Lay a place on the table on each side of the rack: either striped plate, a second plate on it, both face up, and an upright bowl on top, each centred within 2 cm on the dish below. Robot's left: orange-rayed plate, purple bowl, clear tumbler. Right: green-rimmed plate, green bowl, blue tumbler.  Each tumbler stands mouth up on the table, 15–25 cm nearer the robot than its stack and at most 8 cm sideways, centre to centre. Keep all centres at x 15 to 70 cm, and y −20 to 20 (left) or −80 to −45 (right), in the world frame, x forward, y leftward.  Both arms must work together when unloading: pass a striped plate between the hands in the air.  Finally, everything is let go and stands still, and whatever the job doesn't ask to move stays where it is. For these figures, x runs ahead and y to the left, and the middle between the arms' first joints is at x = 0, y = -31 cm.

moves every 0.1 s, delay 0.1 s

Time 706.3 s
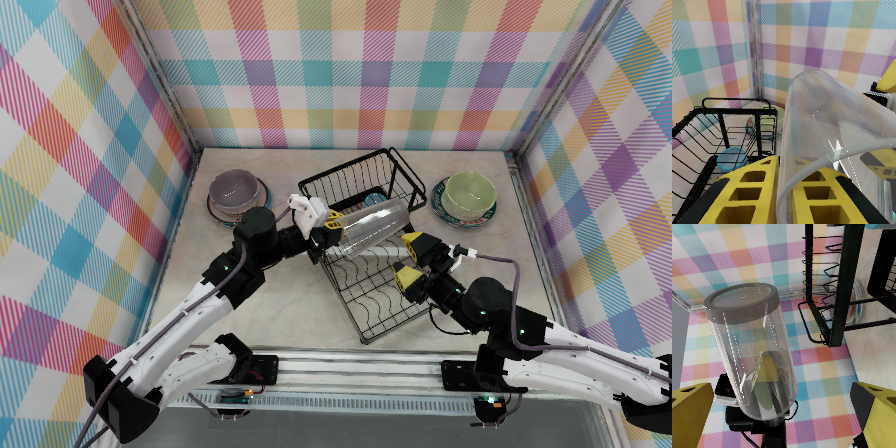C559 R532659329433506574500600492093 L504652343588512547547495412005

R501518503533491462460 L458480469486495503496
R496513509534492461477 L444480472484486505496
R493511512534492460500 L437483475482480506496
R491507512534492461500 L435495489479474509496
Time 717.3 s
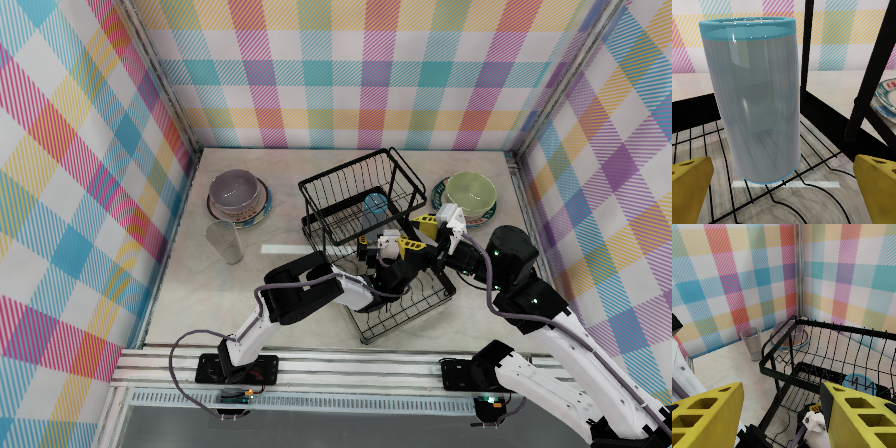C559 R534652338418513556557507582051 L533718373501518598600501499092

L502502498502500497500
L502503498
L501503499
L501504499
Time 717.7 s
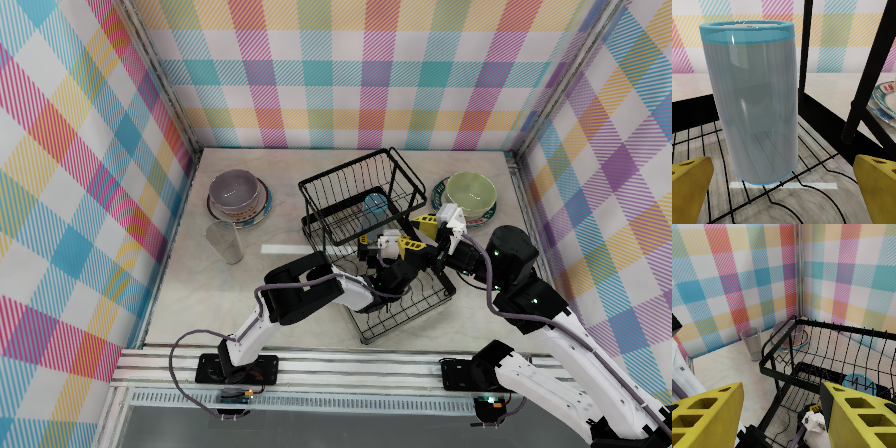C559 R534652338418513556557507582051 L533718373501518598600500499093

L501504499
L501504499
L495506508504498499500
L490508517506496500500
L485509525509495501500
L482505530511493501500
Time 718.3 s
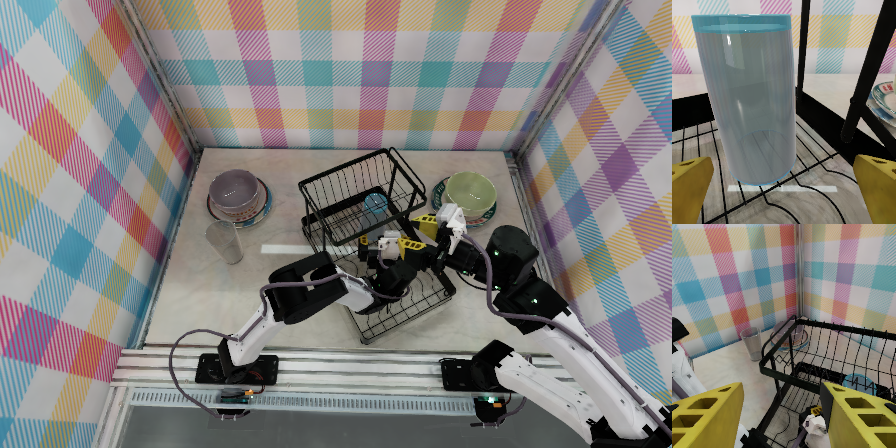C559 R534652338418513556557507582051 L533721375501515599600501499093

L483499531510493500500
L488493528509493498500
L492491525507494498500
L493494523505494499500
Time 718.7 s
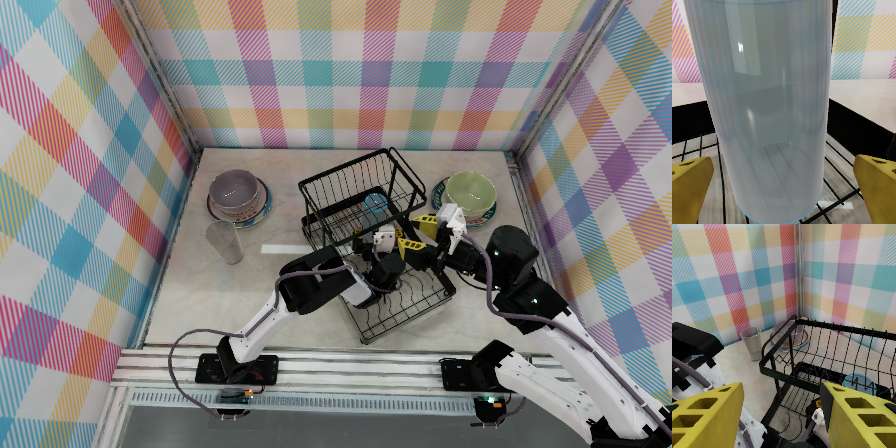C559 R534652338418513556557507582051 L529722384495508600600502505093

L490501522502494501500
L489506522500494502500
L490506516500495502500
L492507509499496502500
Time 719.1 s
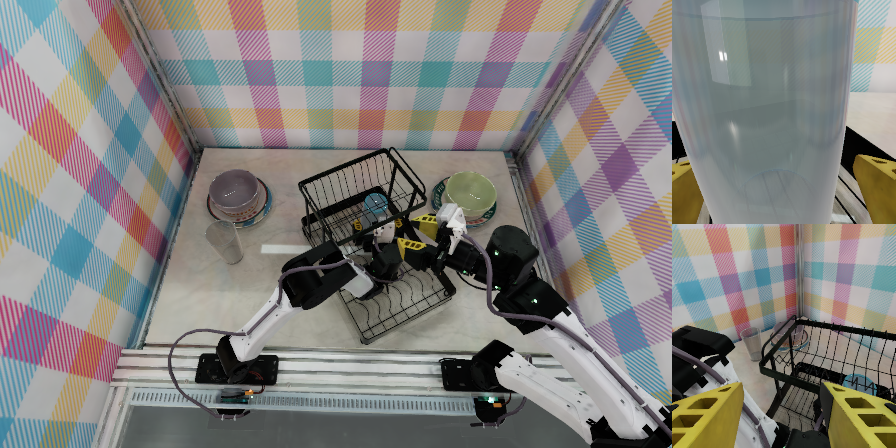C559 R534652338418513556557507582051 L529721391490505599600500510093

L494508503499498503500
L494508502498498503500
L494508502498498503474
L494508502499498503474
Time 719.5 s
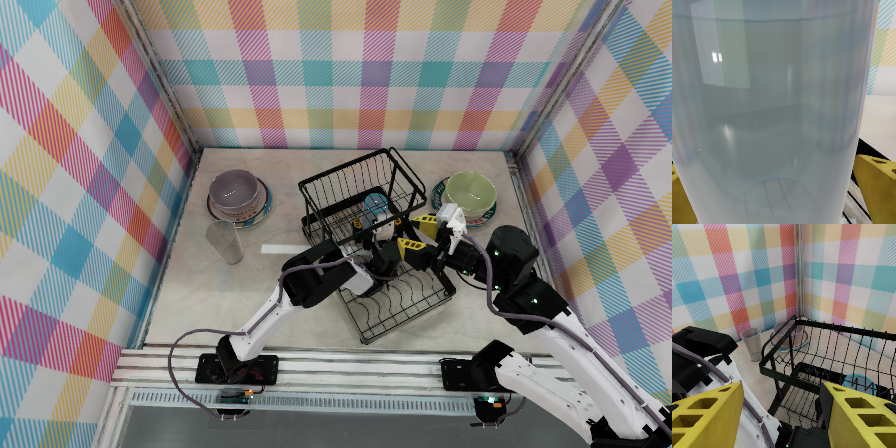C559 R534652338418513556557507582051 L528721391490505599599501510081

L495508502499498503486
L495508502499498502491
L495508502499498502491
L495508502499499502491
L495508502
L495508502
L495508502499498502490
L495508502499498502490
L496498496
L498489490
L497488480498500500490
L495488471496501499490
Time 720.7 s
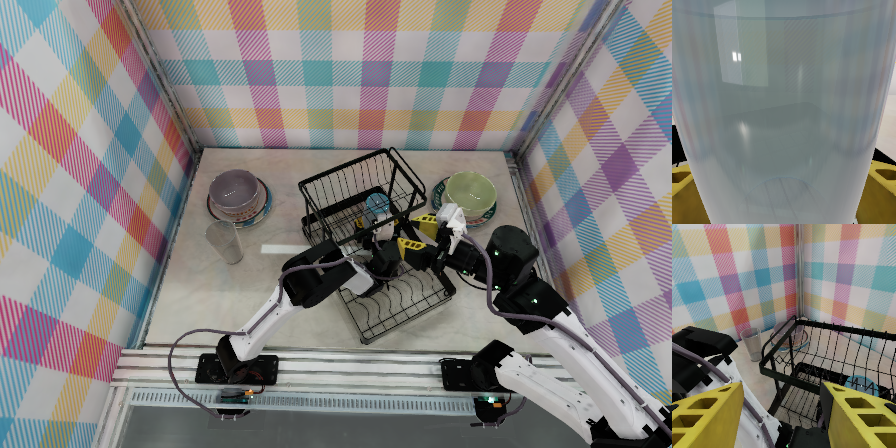C559 R534652338418513556557507582051 L528721390490506599599501510077

L498487462495503499490
L501487459494505498490
L502486460494505496490
L501485461494505495490
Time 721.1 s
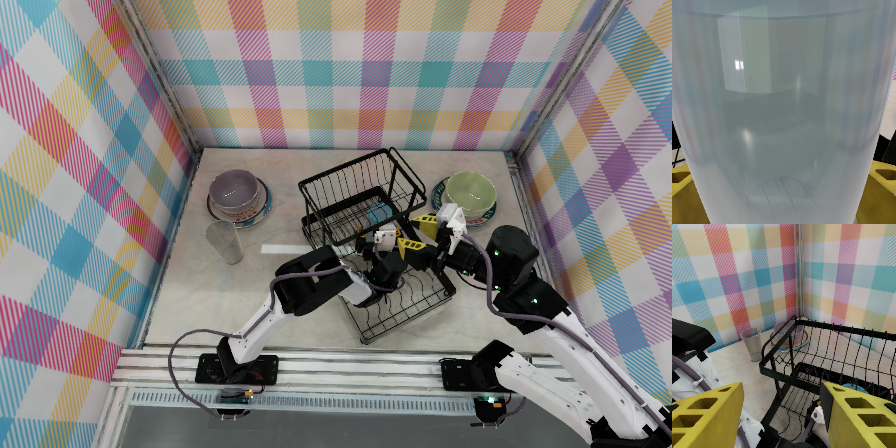C559 R534652338418513556557507582051 L529720378497512599600504503077

L501486462494505495490
L501486462494506494490
L501485461496505492490
L500483460497505490490
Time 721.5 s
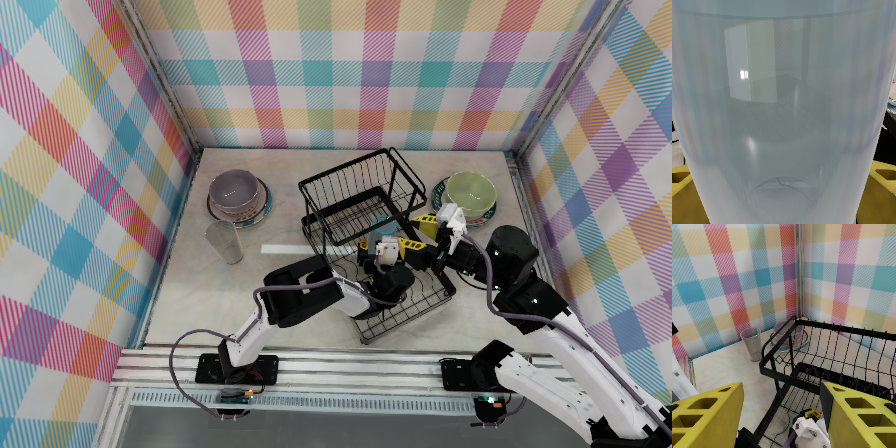C559 R534652338418513556557507582051 L531719366504519598600502495077

L500478448497506486490
L498473438496507482490
L495465432495509477490
L491460432493509473490
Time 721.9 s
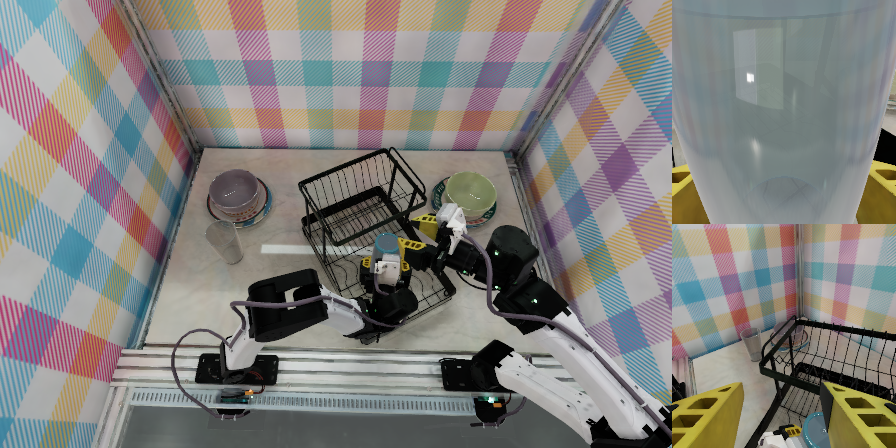C559 R534652338418513556557507582051 L534714347519523595598490483077

L482456442490508469490
L478455450488507467490
L473454462486506466490
L471455470484505466490
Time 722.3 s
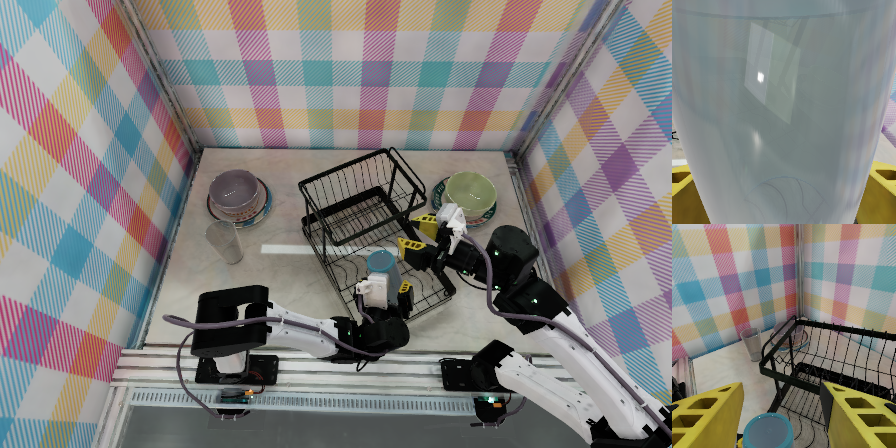C559 R534652338418513556557507582051 L531698329538524589587457475077

L467456481483504467490
L465456487483503467490
L459457497483501468490
L456458504483500468490
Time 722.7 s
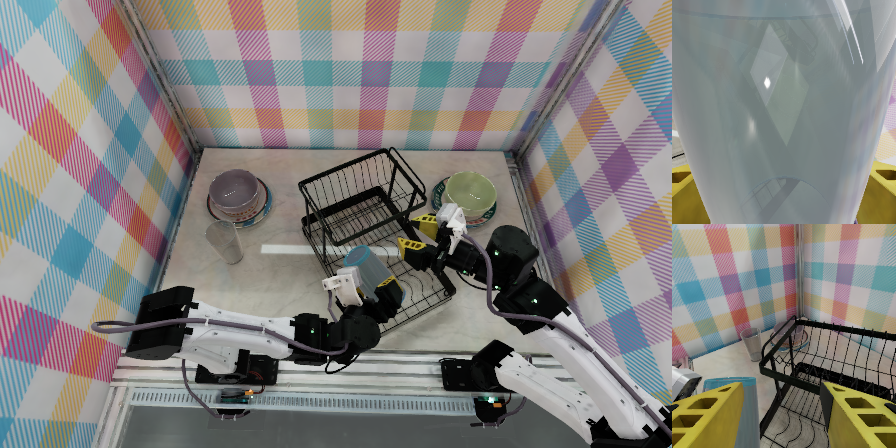C559 R534652338418513556557507582051 L522679324551522583563425481077

L454456518484497468490
L453454530485494467490
L468450536488497465490
L483442535491501461490
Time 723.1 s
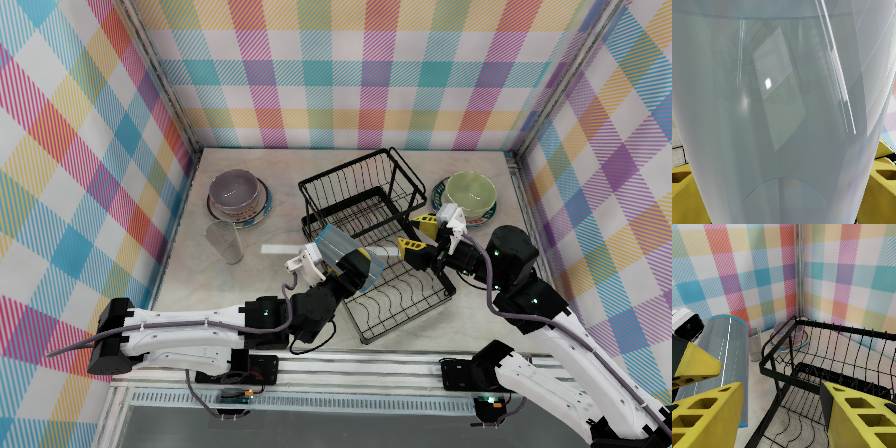C559 R534652338418513556557507582051 L507665335551518584536407498077

L509445531491508460490
L529448527491514459490
L531459514495514468490
L522467502498512477490
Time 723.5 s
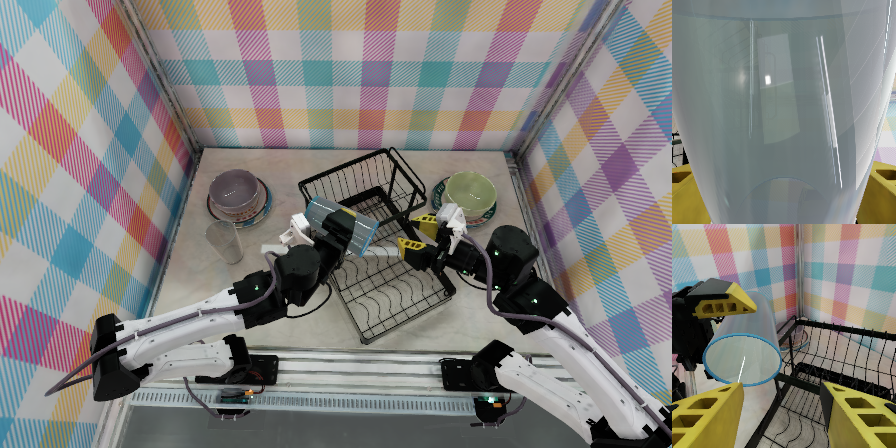C559 R534652338418513556557507582051 L511658347557515581510401511077

L509468494502508482490
L502465495504505485490
L499466497505502486490
L498467498505501487490
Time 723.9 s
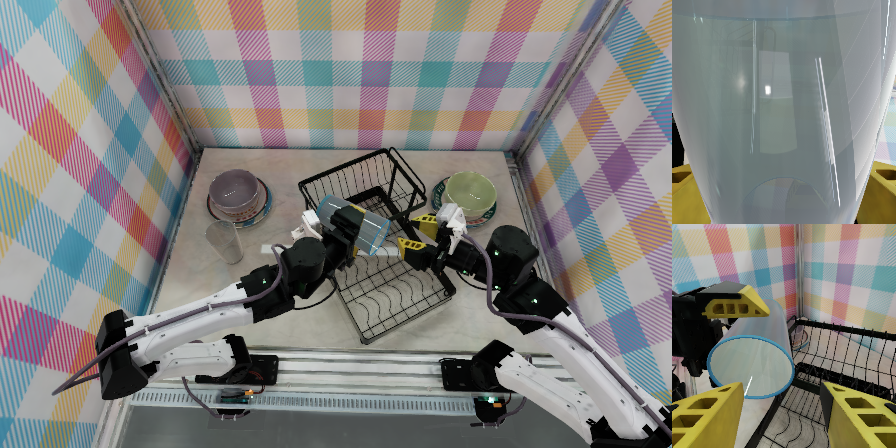C559 R534652338418513556557507582051 L514658346562515577506401514077

L497467499505500488490
L497468499505500488490
L497468499505501488490
L496468499505500488490
L496468499505500489490
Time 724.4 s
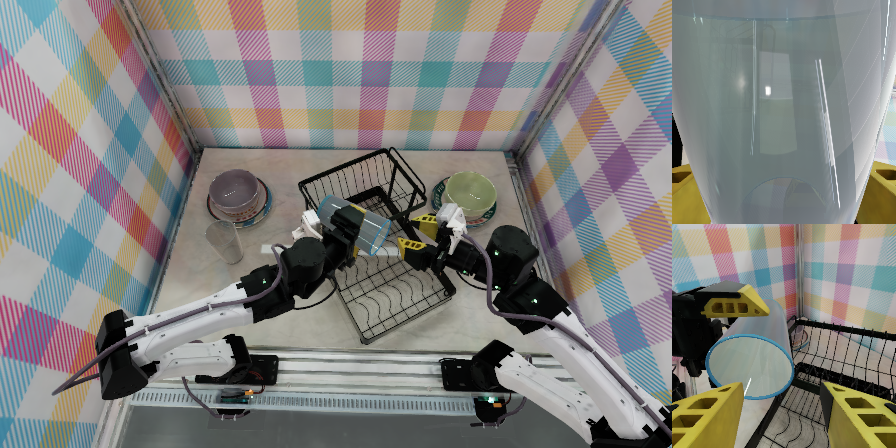C559 R534652338418513556557507582051 L514658345563514577506401514077

L496468499505500489490
L496468499505500489490
L496468499505500489490
L496468499505500489490
L496468499505500489490
L496470499505500489490
L496476499504500491490
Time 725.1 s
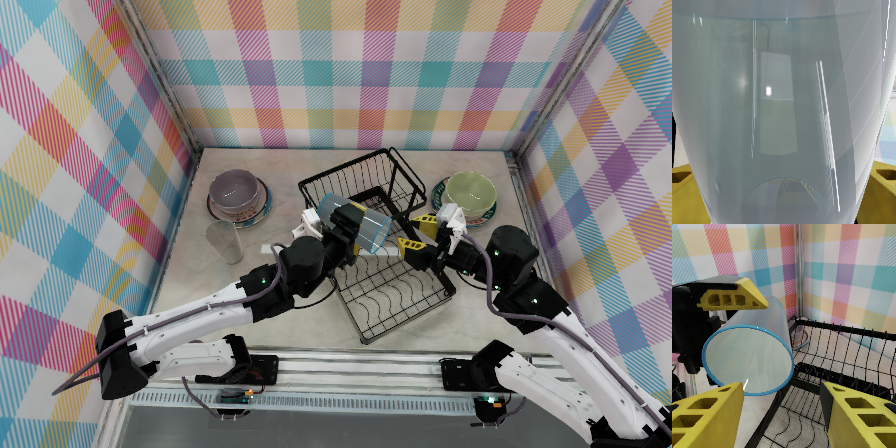C559 R534652338418513556557507582051 L514654346563510577501401512077

L496484499503500494490
L497490499502500497490
L498493499
L498494499
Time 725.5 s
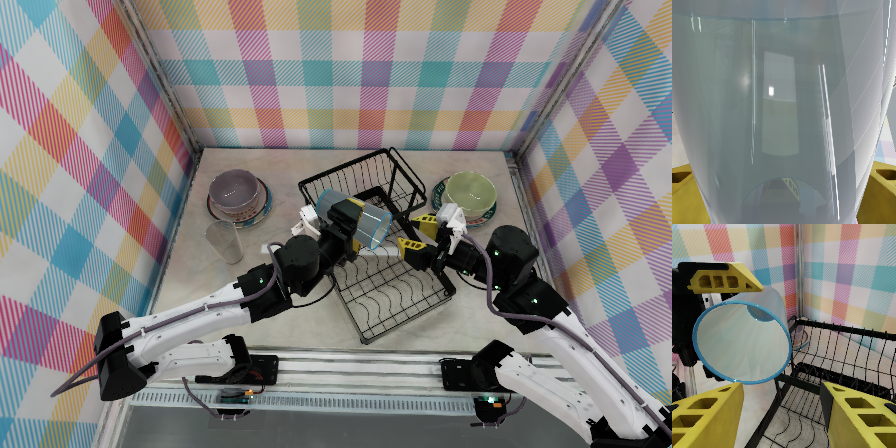C559 R534652338418513556557507582051 L514651346564507577498401511077

L498494499
L498494499
L498494499
R496491506503501503500 L498494499
R493481513506501506500 L498494499
R486481515506500506500 L498495499
R482484513505498506500 L499497500
R481486510504497505500
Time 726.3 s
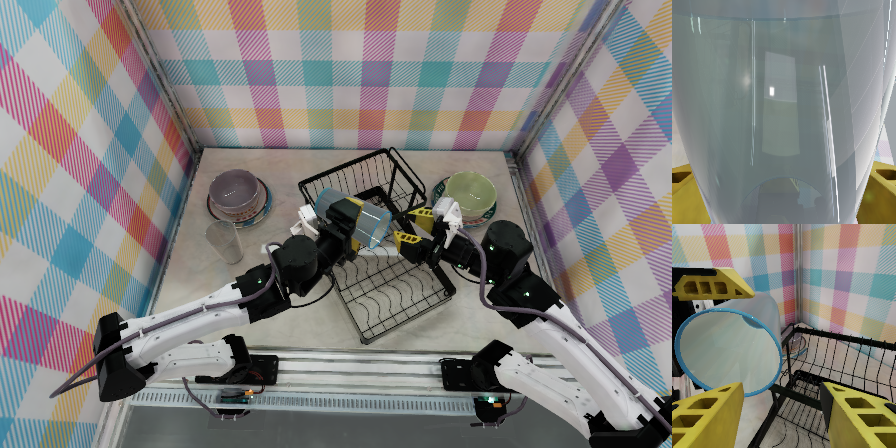C559 R531651343418510557558506581051 L513650345564505577496401510077

R481488508503497504500
R480488506502496504500
R480488506502496504500
R481490506502497504485
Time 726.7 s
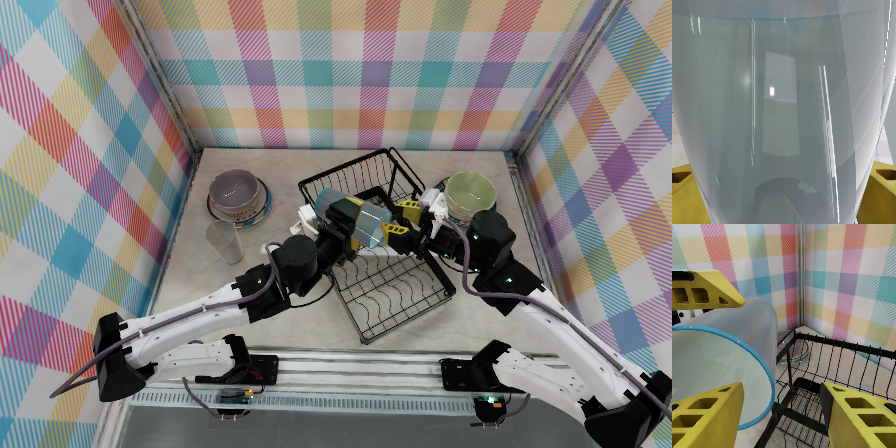C559 R525651347417509555555506583051 L513650345564505577496401510077

R482492505501497503485
R487491502501498503460
R493490500501499503464
R498491501502500502483
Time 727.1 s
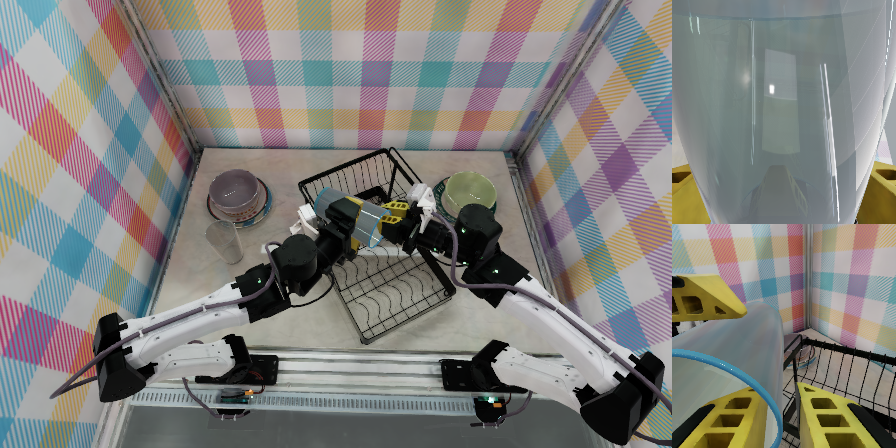C559 R521650348415508553553510584005 L513650346563505577496400509077

R499494500504499500500
R499494499505499500500
R499494500505499500500 L501501499
R501500502503500498497
R503505503502500496497
R503505503502500496497
R502505503502500496497
